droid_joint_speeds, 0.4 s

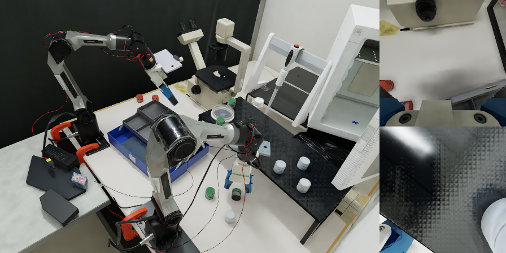R joints -13 83 -53 4 50 89, 285 -324 49, 17 7 -98, 60 -79 5, 58. L joints -24 81 -64 12 53 118, 341 173 130, 50 -13 -86, -17 -98 5, 51. Camera -255 -626 849, 50 54 -67, 77 -63 7

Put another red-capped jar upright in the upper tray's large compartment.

[0.00, 0.00, 0.00, 0.00, 0.00, 0.00, 0.59, 0.43, -0.05, 0.19, -0.04, -0.23, 0.18, 0.61]
